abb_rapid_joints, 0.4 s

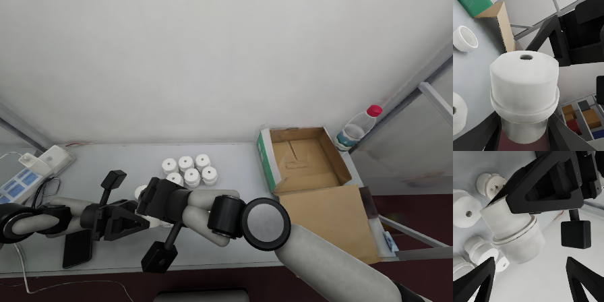R joints -34 49 -50 -121 -50 -20 -34, 424 40 182, 30 70 -65, 11 65 75, 66. L joints -22 50 -36 -92 65 40 -71, 393 70 131, -12 -99 -4, -49 2 87, 39. Camera 299 -96 579, 53 -5 -84, -4 -100 3
T_ROB_R: MoveAbsJ [-33.9,49.3,-50.4,-120.5,-49.6,-19.8,-34.2], vmax, fine, tool0;
T_ROB_R: g_MoveTo 65.9;
T_ROB_L: MoveAbsJ [-22.4,49.6,-36.3,-91.9,65.0,40.0,-71.1], vmax, fine, tool0;
T_ROB_L: g_MoveTo 39.4;

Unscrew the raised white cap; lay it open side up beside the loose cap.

T_ROB_R: MoveAbsJ [-28.9,49.7,-50.9,-122.0,-63.5,-16.4,-25.1], vmax, fine, tool0;
T_ROB_R: g_MoveTo 66.7;
T_ROB_L: MoveAbsJ [-25.3,45.7,-36.9,-86.0,66.0,48.7,-75.2], vmax, fine, tool0;
T_ROB_L: g_MoveTo 0.0;
